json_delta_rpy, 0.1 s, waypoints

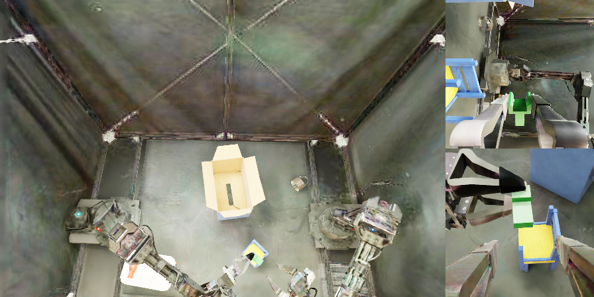R -201 -163 238, 59 63 -50, 73 -68 0, 44. L -145 -94 192, 57 -82 -4, 2 -4 100, 27. Camera -234 23 1239, 44 -1 -90, 2 -100 1

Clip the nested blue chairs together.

{"right": {"position": {"x": 0.5, "y": 0.7, "z": 0.0}, "rotation": {"roll": -0.2, "pitch": -0.1, "yaw": 0.2}}, "left": {"position": {"x": -0.4, "y": -7.5, "z": 18.7}, "rotation": {"roll": -2.1, "pitch": -0.2, "yaw": -0.4}, "grip": 0.00}}
